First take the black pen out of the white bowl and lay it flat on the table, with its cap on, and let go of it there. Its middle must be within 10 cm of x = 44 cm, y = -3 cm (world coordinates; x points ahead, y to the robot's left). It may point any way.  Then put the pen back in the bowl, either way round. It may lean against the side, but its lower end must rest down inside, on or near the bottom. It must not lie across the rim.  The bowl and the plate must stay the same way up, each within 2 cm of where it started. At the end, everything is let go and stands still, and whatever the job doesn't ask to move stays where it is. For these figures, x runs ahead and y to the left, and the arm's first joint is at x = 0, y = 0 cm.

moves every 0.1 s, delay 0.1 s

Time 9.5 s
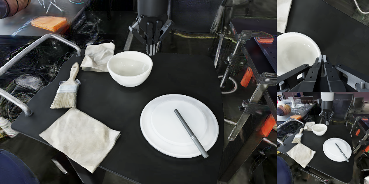C545 R508578370500600500594500534001

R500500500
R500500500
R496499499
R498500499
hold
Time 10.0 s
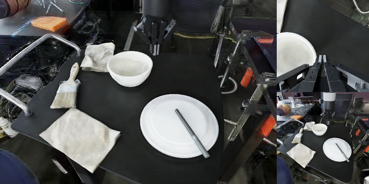C545 R509578371500600500594500534001

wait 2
R500501490
R502500467
R506500434
R515499399
R526498372
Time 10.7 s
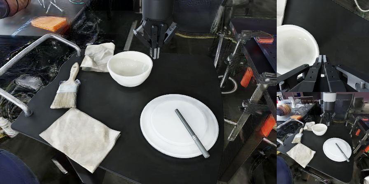C545 R510578361500600500594500534001

R524498394
R535497389
R543497393
R548497398
R543498417
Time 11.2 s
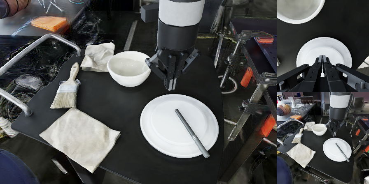C545 R519578326501600500594499534001

R532498443
R520499466
R511499483
R506499492
R503499497
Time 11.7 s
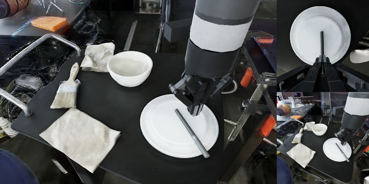C545 R527577312501600500594499534001

R502499499
R501499499
hold
hold
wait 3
R499503501500500500535
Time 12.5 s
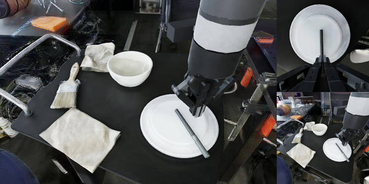C545 R527577312500600500594500534001

R499507501500500500535
R498512501500500500535
R499517501500500500535
R499521501500499500524
R500523501500499499511
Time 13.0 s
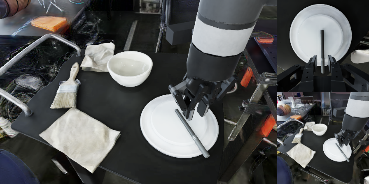C545 R527580312499600500594501534036

R500524501
R500524501
R500524502
R500524502
R500523502
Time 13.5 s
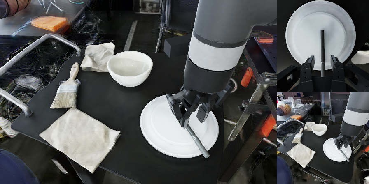C545 R527586312500600500594500535036

R500521502
R500518501
R500515501
R500510501
R500507501
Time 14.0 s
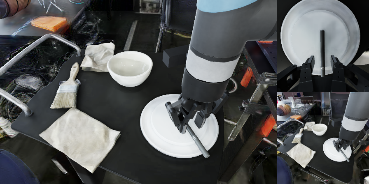C545 R527591312500600500594500535036

R500505501
R500503501
R500503501
R500502501
R500501501500500500464
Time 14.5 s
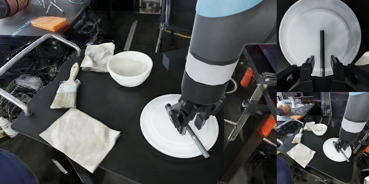C545 R527592312500600500594500535036

R499499501500500500464
R499499501500500500464
hold
R500496501500500500475
R500493501500500500488
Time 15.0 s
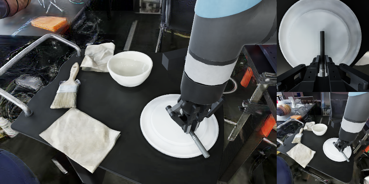C545 R527592312500600500594500535009

R500488503500500500491
R500483505500500500491
R500481508500500500491
R501480510
R501480512
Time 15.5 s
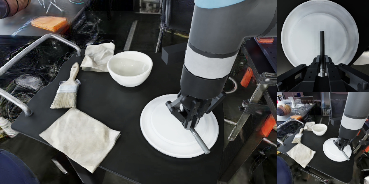C545 R526589314500600500594499535009

R501480514
R501482513
R501483513
R501488509
R502491506
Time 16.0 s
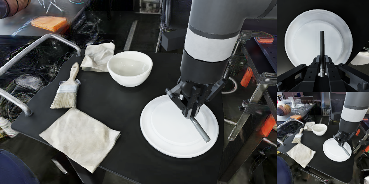C545 R526584317501600500594499535009

R502494503
R502496502
R501497501
R501498500
hold
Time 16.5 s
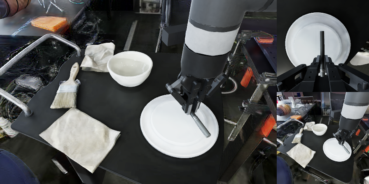C545 R526582318500600500594499535009

hold
hold
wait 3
R500501504
R500501508
R500501513
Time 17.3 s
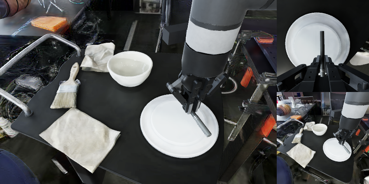C545 R527582319500600500594499535009

R500501518
R499501521
R499502523
R499502524
R499502525
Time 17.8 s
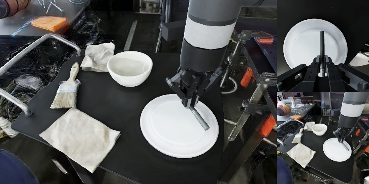C545 R527583324501600500594499535009

R499502525
R499502525
R499503525
R499503525
R499503525
